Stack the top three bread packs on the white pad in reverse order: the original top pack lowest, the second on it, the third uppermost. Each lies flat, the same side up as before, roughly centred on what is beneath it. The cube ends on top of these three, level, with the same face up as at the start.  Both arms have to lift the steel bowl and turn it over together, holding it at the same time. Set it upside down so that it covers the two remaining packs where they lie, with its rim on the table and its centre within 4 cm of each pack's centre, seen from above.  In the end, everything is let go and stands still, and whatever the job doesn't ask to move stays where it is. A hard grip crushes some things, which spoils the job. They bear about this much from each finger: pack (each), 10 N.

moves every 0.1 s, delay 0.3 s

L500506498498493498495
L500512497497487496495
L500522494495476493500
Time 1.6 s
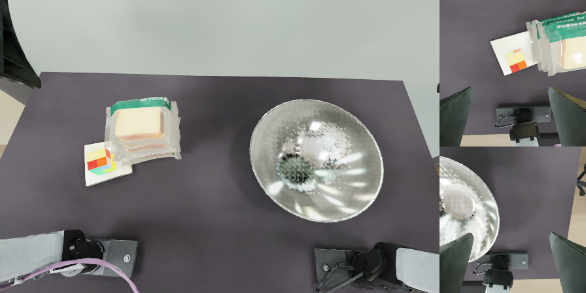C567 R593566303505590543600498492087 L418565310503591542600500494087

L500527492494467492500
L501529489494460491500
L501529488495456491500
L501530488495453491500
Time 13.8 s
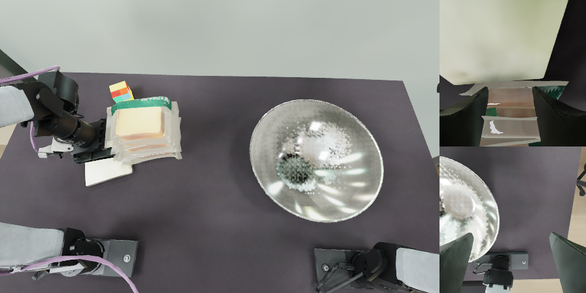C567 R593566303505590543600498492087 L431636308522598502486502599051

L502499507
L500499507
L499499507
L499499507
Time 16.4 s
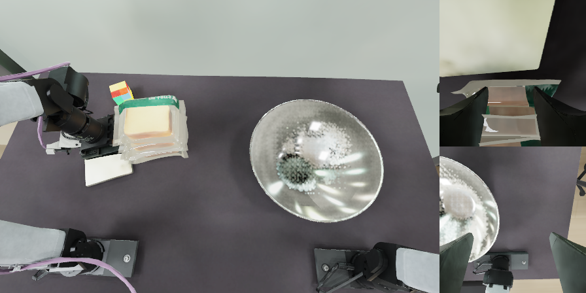C567 R593566303505590543600498492087 L435635311522598502485501599051

L498502491499491504500
L497503487499488505500
L496504484498487505500
L495507486498491504500
L496511489499494503500
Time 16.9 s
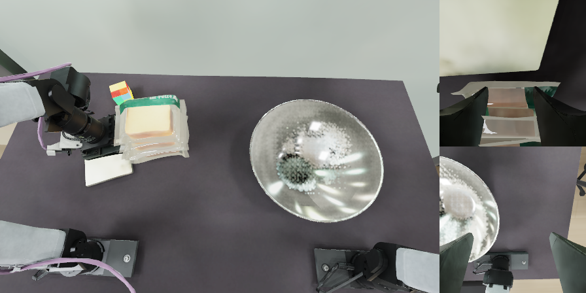C567 R593566303505590543600498492087 L435636311520598503480501598051

L493509489499497502500
L490506487
L488504488
L486503488
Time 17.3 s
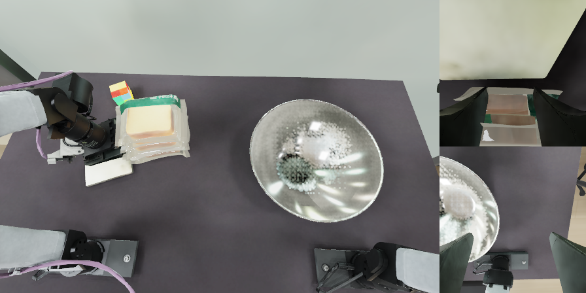C567 R593566303505590543600498492087 L435638309517598504472501596051

L488502488
L492502488
L494502489
L495502489
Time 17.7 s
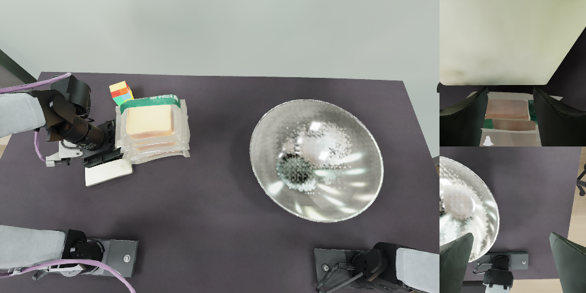C567 R593566303505590543600498492087 L433638308517598504471502596051

L495501489
L495501489
L495501492
L496501495
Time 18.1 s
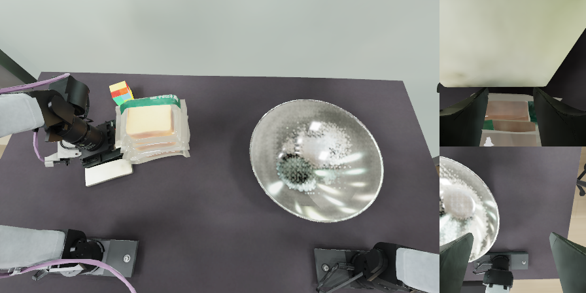C567 R593566303505590543600498492087 L433638308517599503471502596051

L497501496
L498502497
L498502498
L499502499
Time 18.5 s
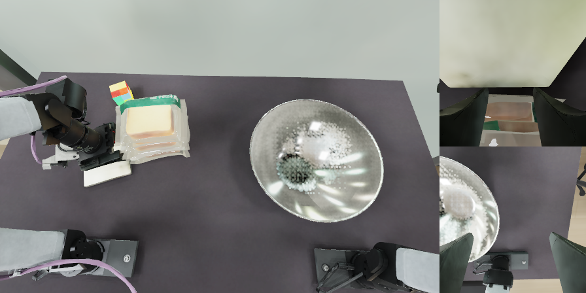C567 R593566303505590543600498492087 L432638306517599504471501596051

L499501499
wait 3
L496501499
L494501498
L492501498
L492501497
L495500498
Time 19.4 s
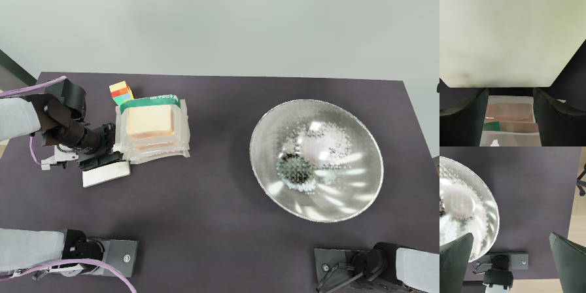C567 R593566303505590543600498492087 L431638306516599504471501596051

L498500498
hold
hold
hold
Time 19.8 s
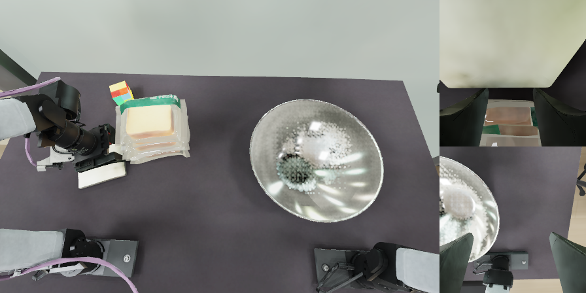C567 R593566303505590543600498492087 L429639305516599504471501596051

R485503503501494502500 L503496500
R471505506502488503500 L505493501
R446510510504477507494 L505485502
R428510510506470510494 L505478505
R416510508507465512488 L501466509505500499500
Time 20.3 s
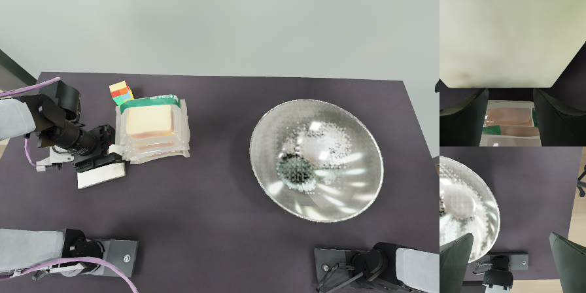C567 R591567303504590543600498495087 L428639305515599502471502596051

R412509506508463512491 L497456515507500499500
R411510504508462512486 L496453516514508495500
R412511502507462513490 L494455517519516491500
R413513501507462513486 L498458515524525487508
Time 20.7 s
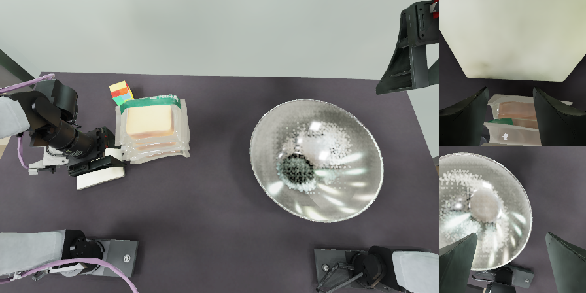C567 R569572309482587546596506526076 L428634301515599497471507596051

R413517501506462512491 L504459516527531484508
R412523500505462511489 L509459517531535483514
R413525498505462510494 L511457518533537482510
R414525496506462511500 L514456518535538482515
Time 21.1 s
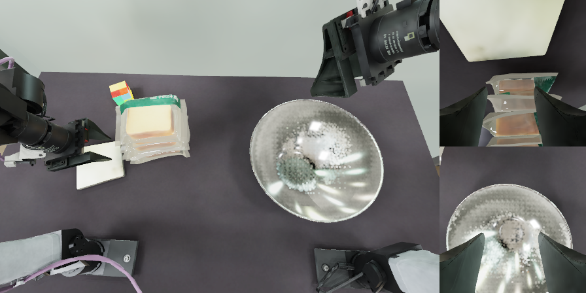C567 R540575312454578543577511562059 L423624302520598508482495598056

R415525495507462511500 L515456519537537482510
R420529492507462511500 L518459517537537482516
R424532491508463512500 L519462515537536482511
R438530492509466512500 L520463516538535482506
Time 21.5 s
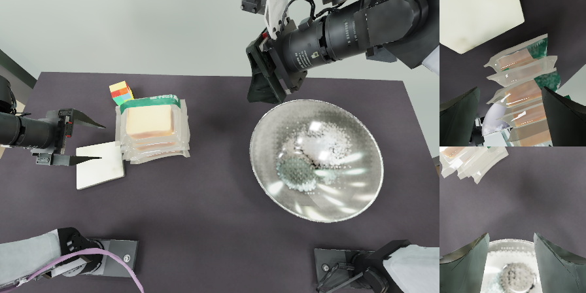C567 R511583314432568527547511588051 L424616305538589524511470595074

R450529491508469511500 L520462516539534482500
R466524491507475509500 L521463517540533482500
R475518492506479508500 L521465517542531482500
R485507493504486506500 L522469517542528482500
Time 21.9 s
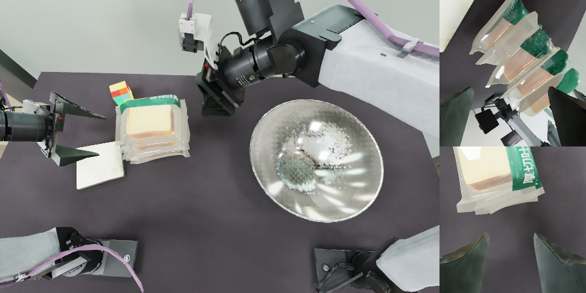C567 R488595314419559507513507599051 L428609306560574530533443575086

R490501494503490505500 L523472517541526483500
R493497495502494504500 L523476517537522484500
R494497496501495503500 L522479517534519486500
R495498495500496502500 L523482517527512488500
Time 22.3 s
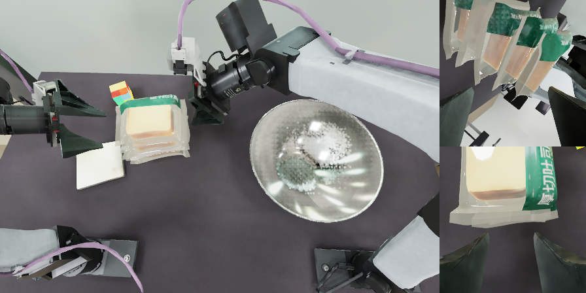C567 R482602313416554495496503600051 L433603308578555529541420543086

R495498496500496502500 L524484518521508490500
R496499497500497502500 L522484515514504491500
R497499499 L521484509507502491500
R498498500 L516484505503500491500
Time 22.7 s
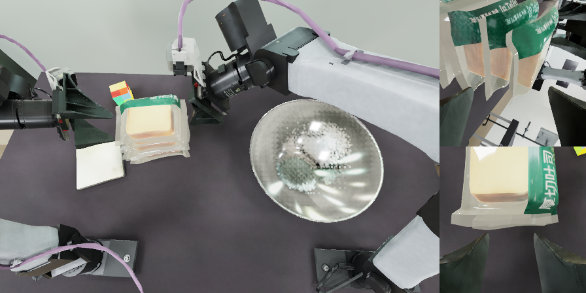C567 R481601312415553494493501600051 L439602309587542525540409514086

R498498500 L512481503502500491500
R499498501 L509481503502500492500
R499499501 L509482503503500492500
R500499502 L508483503503500493500
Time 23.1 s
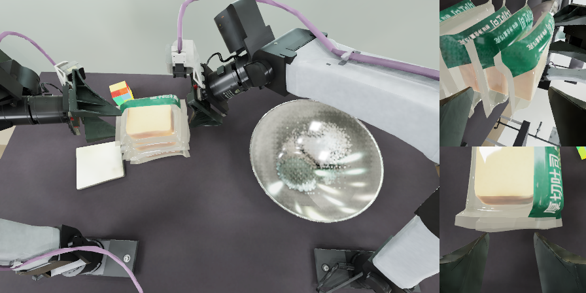C567 R481601311415552491491502600051 L443602312588539525539408507086

L508483503504501493500
L507485503504501493500
L505488503504500495500
L502492503503500497500
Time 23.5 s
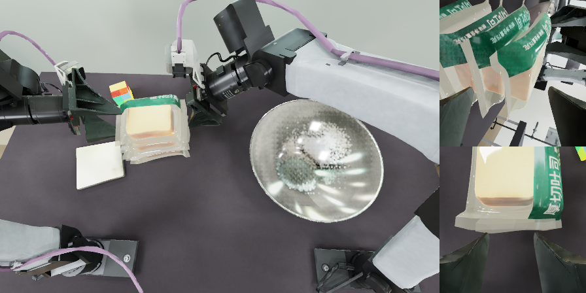C567 R480601311415552491491501600051 L443601312589538525537408508086

L501495502
hold
hold
hold
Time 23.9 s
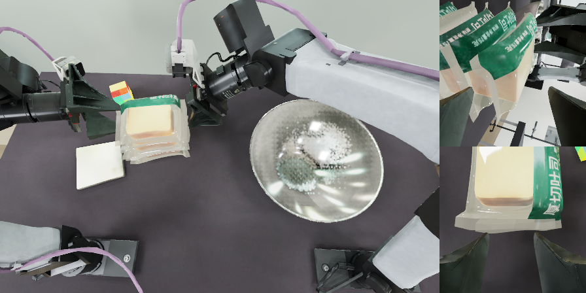C567 R480601311415552492491501600051 L445598312591533526533406505086

hold
R491500500
R482500500
R476500498
R475502496
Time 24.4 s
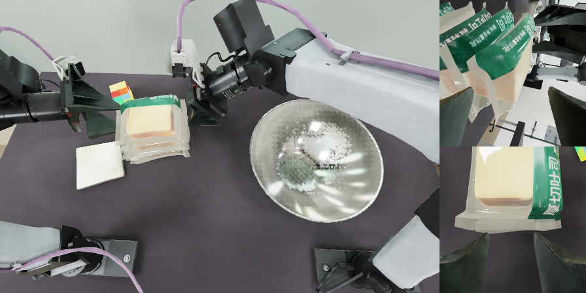C567 R480601312415551492491501600051 L445598312591532526532405504086

R476502497499503498500
R476502498499503498500
R479503498499503498500
R482503499499503498500
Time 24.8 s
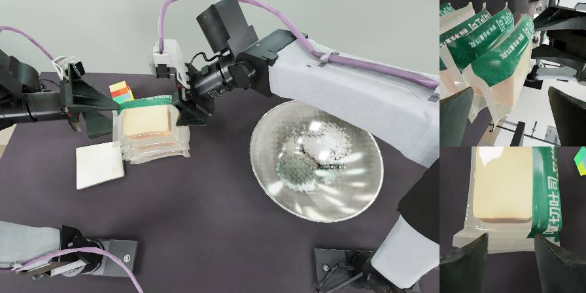C567 R472600311414550490488500599051 L445598313591532527532405504086

R489503500499504498500 L500502500499500500487
R495502501499504498500 L500502500499500500487
R499502501499503498500 L500502500499500500492
R499501501499503498500
